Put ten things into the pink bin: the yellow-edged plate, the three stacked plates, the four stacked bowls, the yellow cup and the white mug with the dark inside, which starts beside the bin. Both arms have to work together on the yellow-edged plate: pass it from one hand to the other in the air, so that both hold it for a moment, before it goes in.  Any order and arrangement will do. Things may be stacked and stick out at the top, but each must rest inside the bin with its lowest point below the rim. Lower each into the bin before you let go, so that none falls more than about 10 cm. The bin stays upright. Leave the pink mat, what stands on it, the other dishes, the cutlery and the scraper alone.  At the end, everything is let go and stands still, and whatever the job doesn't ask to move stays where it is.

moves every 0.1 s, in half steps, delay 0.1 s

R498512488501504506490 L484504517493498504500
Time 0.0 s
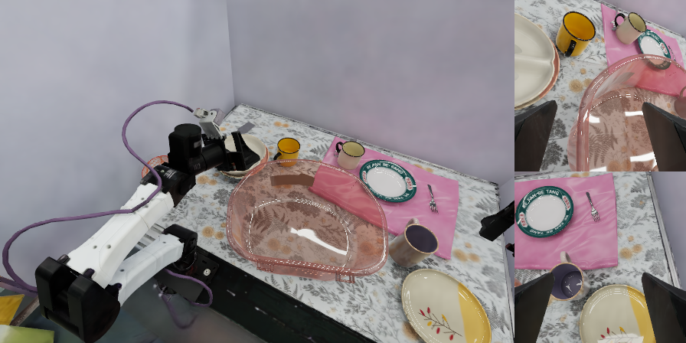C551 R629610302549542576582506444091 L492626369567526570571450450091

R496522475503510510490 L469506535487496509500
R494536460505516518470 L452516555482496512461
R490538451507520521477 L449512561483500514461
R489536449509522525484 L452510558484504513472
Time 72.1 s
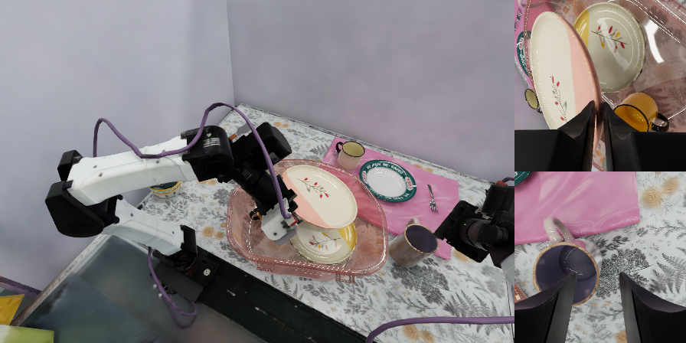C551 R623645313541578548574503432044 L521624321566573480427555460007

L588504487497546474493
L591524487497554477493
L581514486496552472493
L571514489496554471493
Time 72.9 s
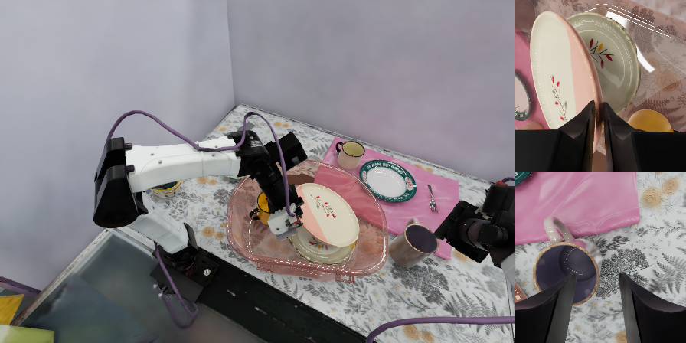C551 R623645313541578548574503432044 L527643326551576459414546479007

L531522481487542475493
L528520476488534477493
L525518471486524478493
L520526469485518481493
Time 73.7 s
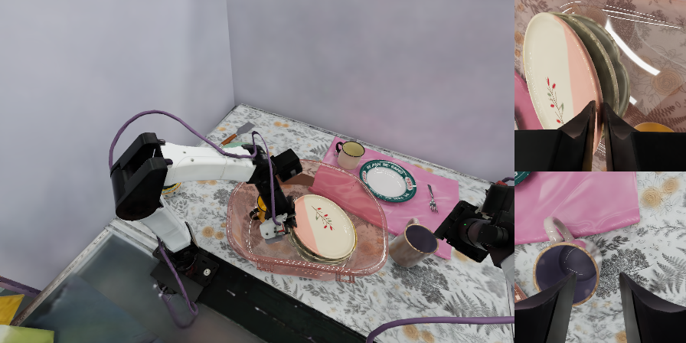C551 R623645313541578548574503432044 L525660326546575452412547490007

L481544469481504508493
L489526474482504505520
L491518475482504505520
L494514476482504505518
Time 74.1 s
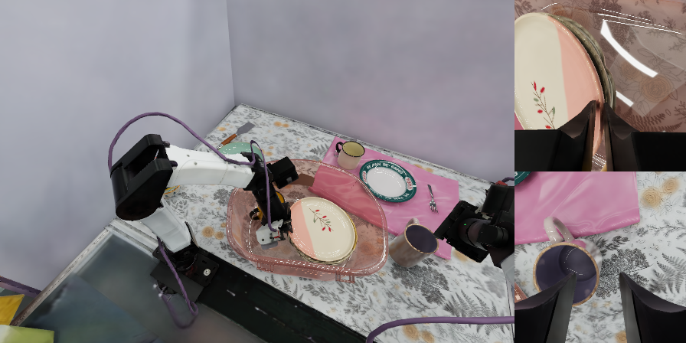C551 R623645313541578548574503432044 L523665325544575452412546490024

L497508477483502502500
L497508477483504502500
L497510477483504502500
L497508477483504502500
L489494476482502505500
L481478476482502505500
L474454477481492510500
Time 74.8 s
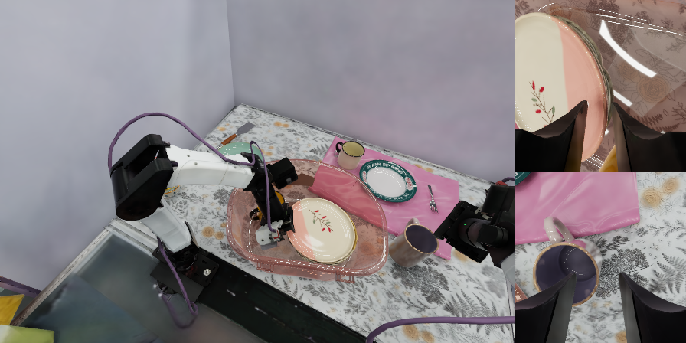C551 R623645313541578548574503432044 L523665325544575451411545489025

L475430479481482515500
L488414482478470519500
L493416483477460526500
L493430479475454534500
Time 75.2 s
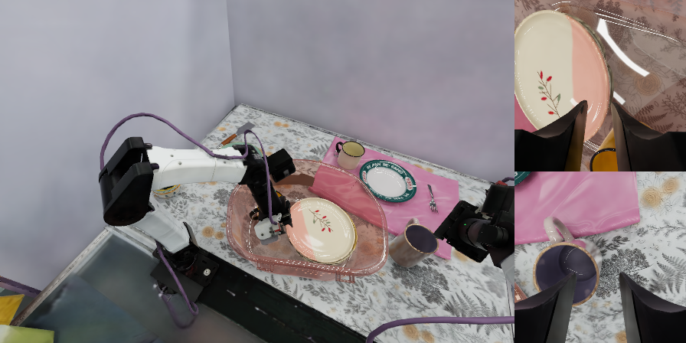C551 R623645313541578548574503432044 L521653326547576455412542478025

L490438478472450538500
L489438479473448539500
L488436482475446538500
L490436481475446538500
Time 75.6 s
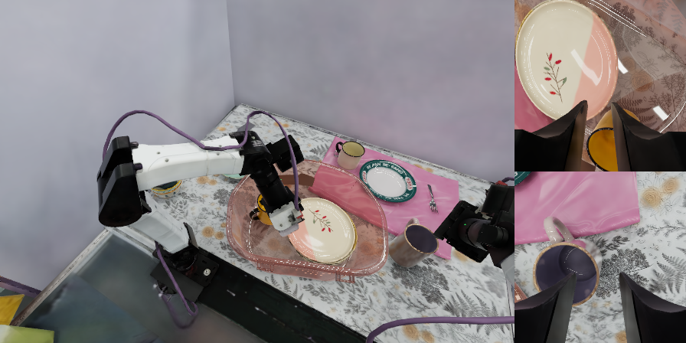C551 R623645313541578548574503432044 L522643326548579462416529455025

L490442481475446538500
L489454483472446538500
L485464485472446538500
L482472487472446533500
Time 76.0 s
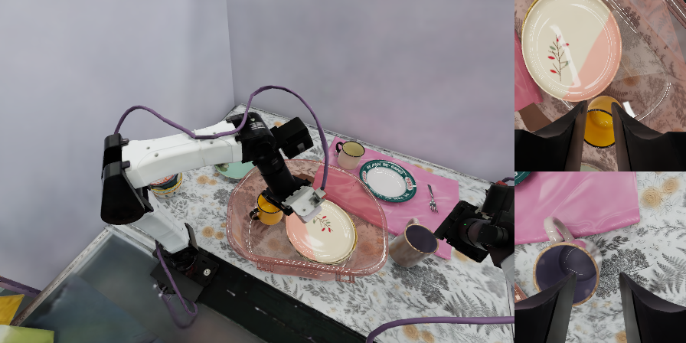C551 R623645313541578548574503432044 L522632326548582469427517434025

L482476487474446528500
L481482490474446523507
L483486493475444518507
L482490496476444511509
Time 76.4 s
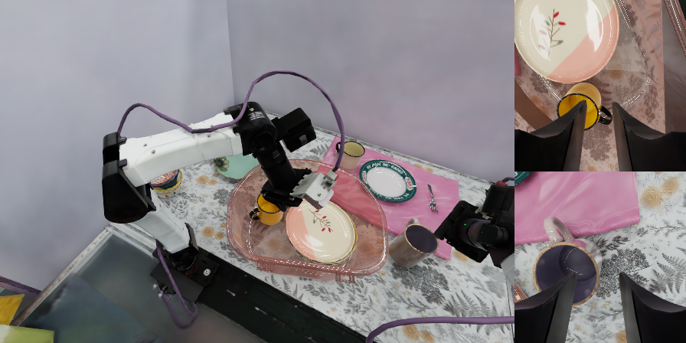C551 R623645313541578548574503432044 L519629327546585476446505416031

L481490499480444504505
L479494502479442500508
L479502507480442497505
L484508509480440497508
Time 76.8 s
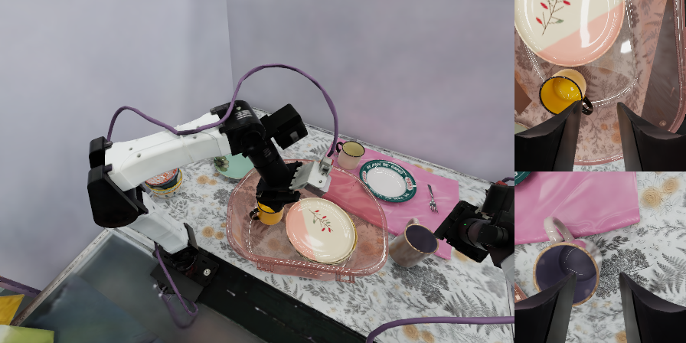C551 R623645313541578548574503432044 L514627328551585485471500404040

L490510510480442497505
L492508511482442496500
L495506512484446495500
L500506509486458496500
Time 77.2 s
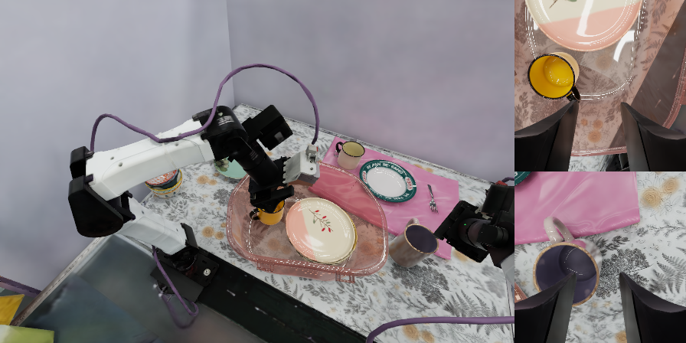C551 R623645313541578548574503432044 L510629330555584496499495400044

L502504508486462496500
L502504508486464496500
L499508507486464496500
L503506505489474497500
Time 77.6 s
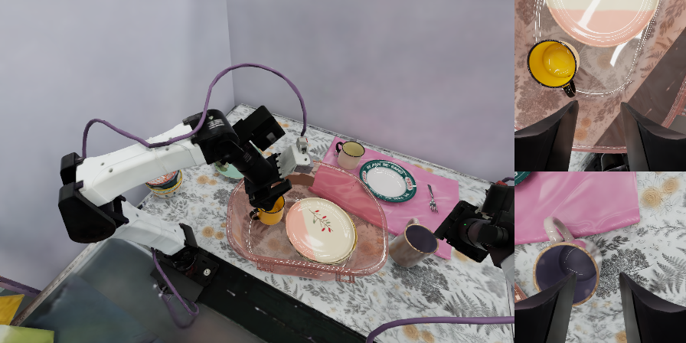C551 R623645313541578548574503432044 L508629332556583504518492402044

L505504504491478496500
L506504503491480496500
L508506502491484496500
L509504500492490498500
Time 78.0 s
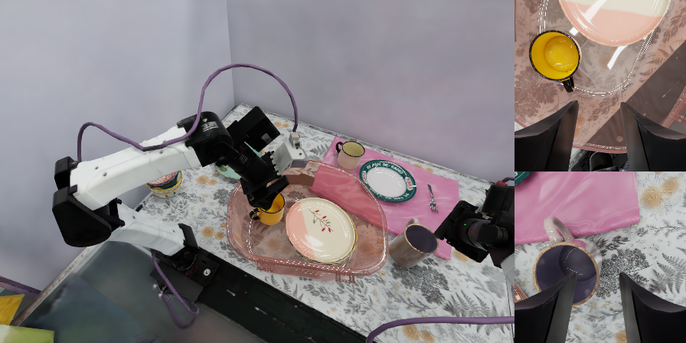C551 R623645313541578548574503432044 L507629332556583508528491404044

L512502498494496497500
L514504497495498498500
L514504497494500497500
L514504497494502497500
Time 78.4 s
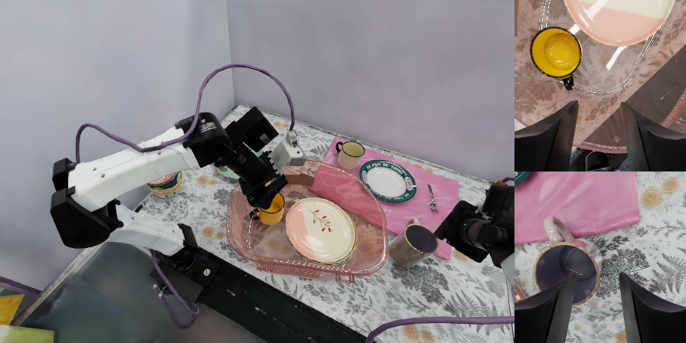C551 R623645313541578548574503432044 L506629333556583510531490405044

L516504496494502497500
L515504494494502497500
L515504494495504498500
L515504494495504498500
L515504494495504498500
L515504494495504498500
L515504494495504498500
L515504494495504498500
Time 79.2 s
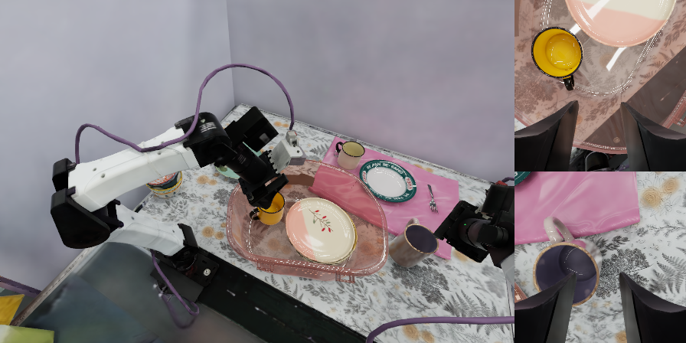C551 R623645313541578548574503432044 L507629333556582510531490405044

L512502493495502498500
L510502493495502498500
L505498493
L503498494
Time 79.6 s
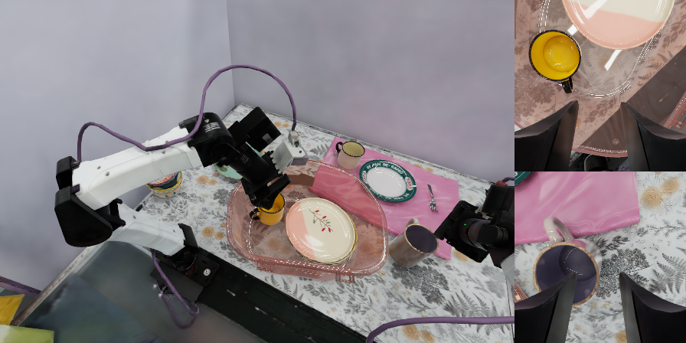C551 R623645313541578548574503432044 L508630333556582508530489405044

L502498495
L502498495
L502500495
L503498496
L503498496
L502500495
L502498495
L502498495496494497500
L502498495494486494500
L496498502493470490500
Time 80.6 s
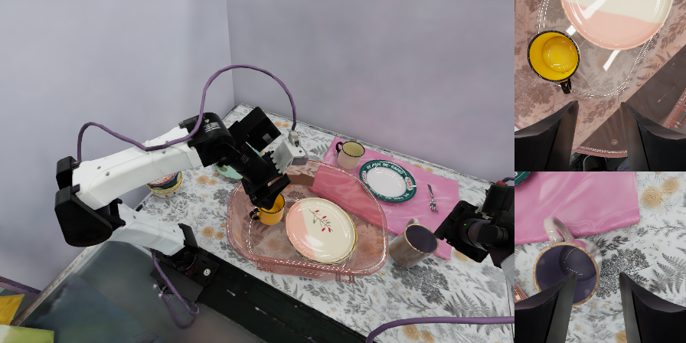C551 R623645313541578548574503432044 L508629333557582508532487406044

L490500507492458489500
L482496521491448487500
L479492532492442486500
L474494544492438486500
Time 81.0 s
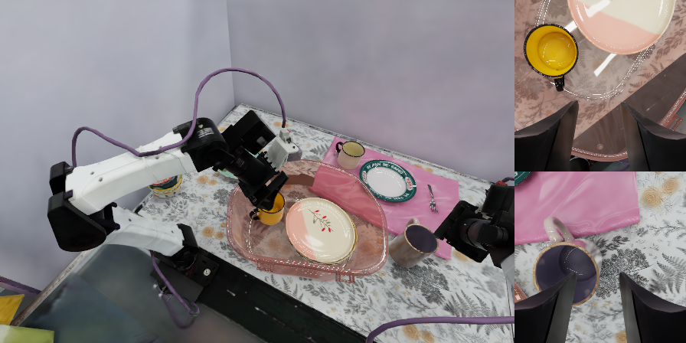C551 R623645313541578548574503432044 L507630333559580515548480415044

L474496548493438488500
L471496547493438488500
L471496547493438488500
L471496547493438488500
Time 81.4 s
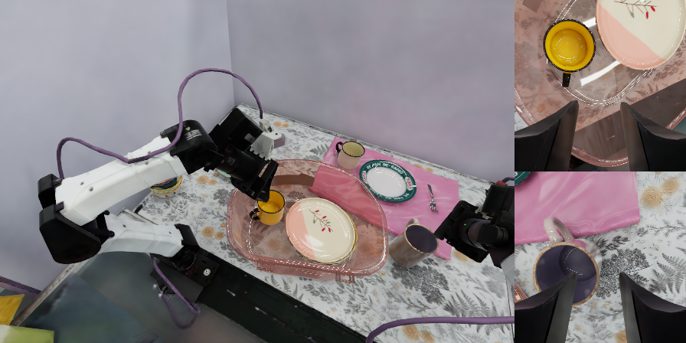C551 R623645313541578548574503432044 L503630339557577528569474432044

L469498548493438488500
L469498548493438488500
L469498548493438488500
L469496548493436488500
